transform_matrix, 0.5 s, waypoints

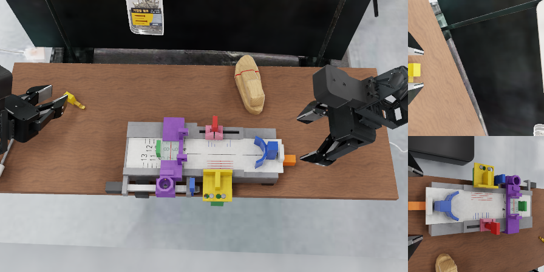R 484 -190 217, -2 58 -82, 100 4 1, 71. L 582 302 147, 75 -43 -50, -49 -87 0, 35. Camera 144 -27 936, 42 2 -91, 5 -100 0
right matrix: -0.035 0.999 -0.016 0.484 0.815 0.038 0.578 -0.190 0.578 0.007 -0.816 0.217; gripper: 0.071
left matrix: 0.438 -0.492 0.752 0.582 -0.247 -0.870 -0.426 0.302 0.864 0.001 -0.503 0.147; gripper: 0.035

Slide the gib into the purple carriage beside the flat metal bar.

right matrix: -0.034 0.999 -0.016 0.484 0.814 0.037 0.580 -0.190 0.580 0.006 -0.815 0.217; gripper: 0.070
left matrix: 0.437 -0.493 0.752 0.609 -0.247 -0.870 -0.427 0.286 0.865 0.001 -0.502 0.117
